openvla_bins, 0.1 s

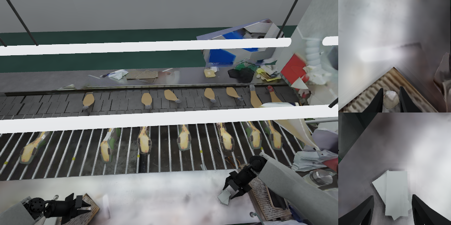R 284 383 795, -50 79 34, -55 -60 58, 46. L -363 430 748, 64 38 67, 20 76 -62, 20. Base. Camera 900, 0 -63 -78

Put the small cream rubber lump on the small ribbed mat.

132 129 131 127 129 128 136 130 127 130 129 128 126 20 128 128 128
